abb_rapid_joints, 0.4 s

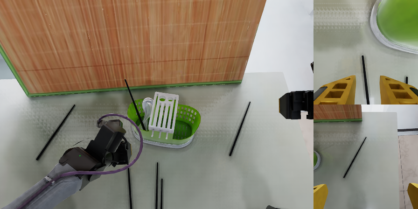R joints -13 77 99 -83 -5 -11, 275 -358 315, 49 -2 -87, -1 -100 1, 93. L joints -37 77 44 -30 -4 -36, 252 130 84, 41 -23 -88, -6 -97 23, 25. Camera 32 22 849, 44 -2 -90, -5 -100 -1
T_ROB_R: MoveAbsJ [-12.9,76.8,98.8,-83.2,-5.2,-10.9], vmax, fine, tool0;
T_ROB_R: g_MoveTo 93.0;
T_ROB_L: MoveAbsJ [-37.5,77.1,44.3,-29.7,-3.7,-35.9], vmax, fine, tool0;
T_ROB_L: g_MoveTo 25.0;

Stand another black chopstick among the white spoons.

T_ROB_L: MoveAbsJ [-38.0,82.9,48.2,-34.7,-4.2,-40.7], vmax, fine, tool0;
T_ROB_L: g_MoveTo 25.9;
